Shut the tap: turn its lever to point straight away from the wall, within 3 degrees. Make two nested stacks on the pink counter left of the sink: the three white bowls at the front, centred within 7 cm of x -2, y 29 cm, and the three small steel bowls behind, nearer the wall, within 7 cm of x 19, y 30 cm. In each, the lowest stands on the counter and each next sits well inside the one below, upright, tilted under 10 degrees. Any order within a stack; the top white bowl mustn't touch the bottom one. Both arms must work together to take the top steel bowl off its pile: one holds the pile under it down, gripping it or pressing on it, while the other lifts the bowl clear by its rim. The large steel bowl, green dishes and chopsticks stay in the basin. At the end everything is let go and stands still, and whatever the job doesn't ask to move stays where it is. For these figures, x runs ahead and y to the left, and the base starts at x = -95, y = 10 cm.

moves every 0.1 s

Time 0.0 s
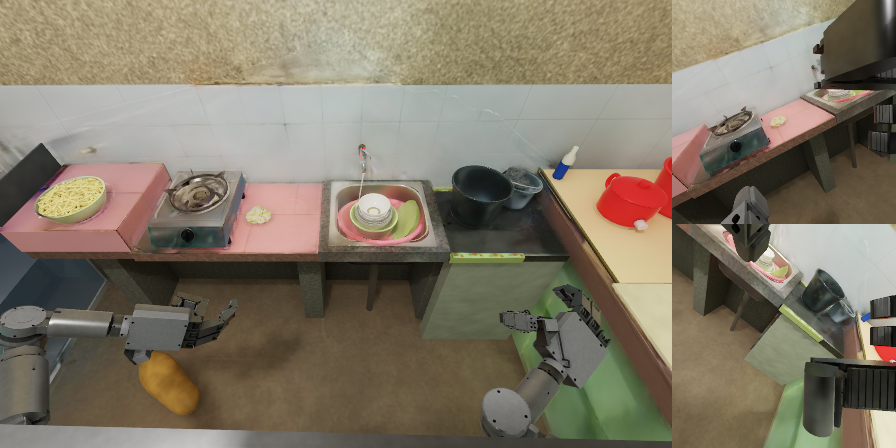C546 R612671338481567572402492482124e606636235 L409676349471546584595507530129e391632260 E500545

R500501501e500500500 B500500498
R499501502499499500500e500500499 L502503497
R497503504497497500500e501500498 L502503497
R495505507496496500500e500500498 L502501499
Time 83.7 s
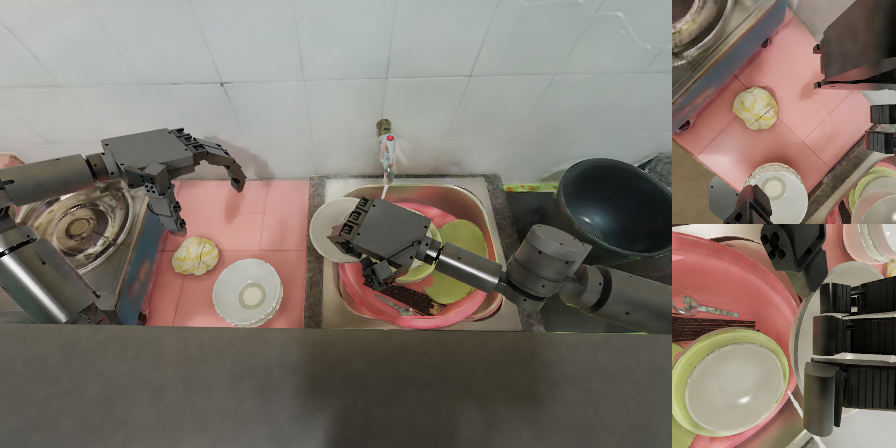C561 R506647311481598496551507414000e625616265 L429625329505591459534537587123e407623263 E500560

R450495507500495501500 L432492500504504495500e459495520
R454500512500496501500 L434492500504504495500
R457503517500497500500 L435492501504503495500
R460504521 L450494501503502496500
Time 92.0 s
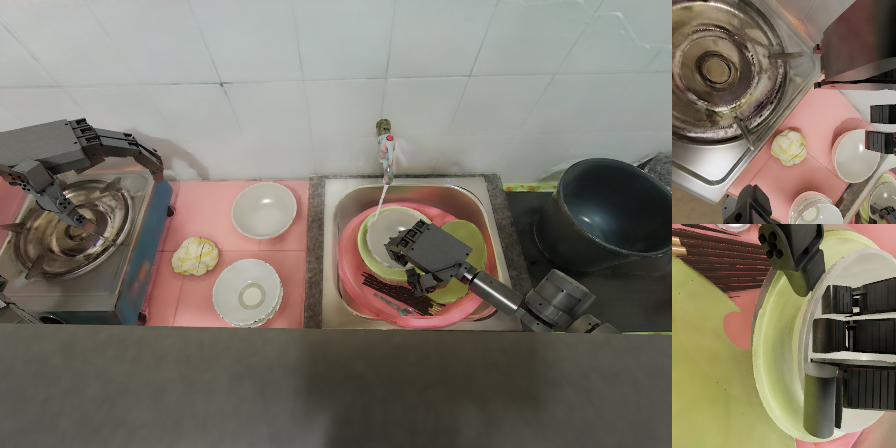C561 R539684320478598501531508405001e618627233 L395620330511593466542527587123e378619267 E500560

hold
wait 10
R501499500
R501497499
R501491499
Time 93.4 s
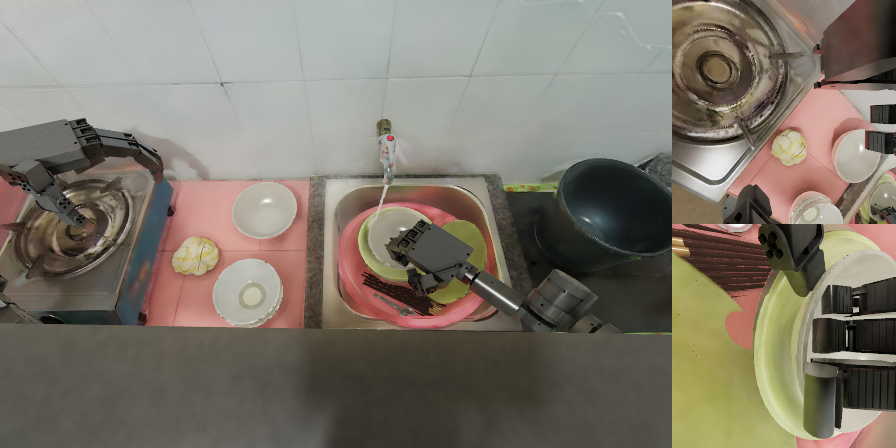C561 R540684320479598501531508405001e620626233 L395620330511593466542527587123e378619267 E500560

R500485500
R500477500
R501471500
R501470500
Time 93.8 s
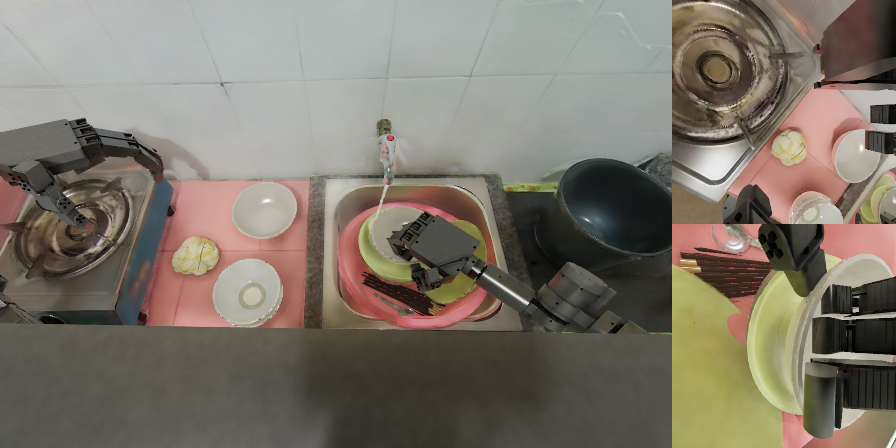C561 R540673320480598501531507405000e627624233 L395620330511593466542527587123e378619267 E500560

R501469500
R500476500
R501484500
R501493500
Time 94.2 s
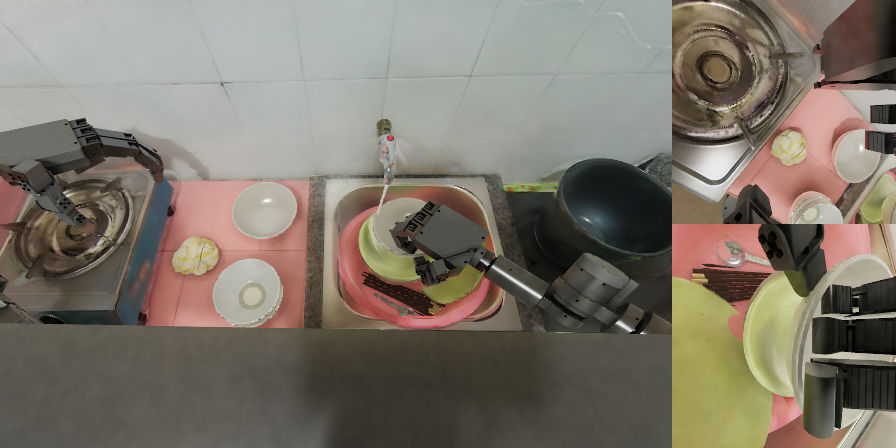C561 R540664320480598501531507405000e634621236 L395620330511593466542527587123e378619267 E500560

hold
hold
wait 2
R499496498
R498492496501499500500
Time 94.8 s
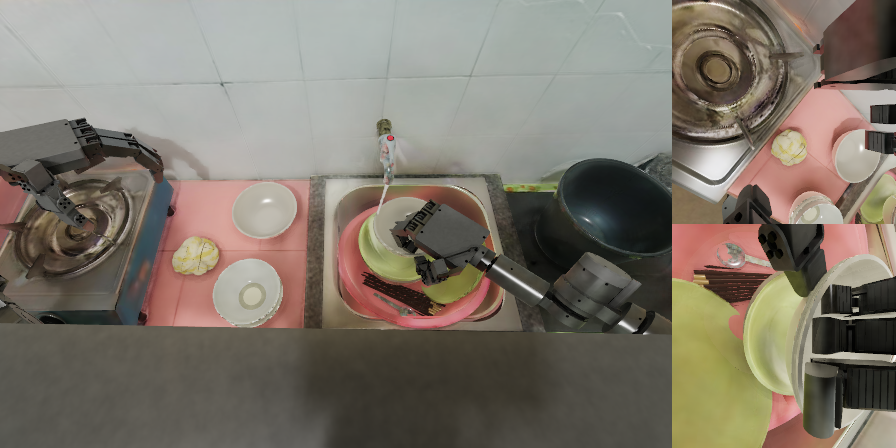C561 R540663319480598501531508405000e635620236 L395620330511593466542527587123e378619267 E500560

R496483492501497500500
R494476488501495500500
R490473486502494501500
R486472486503494501500
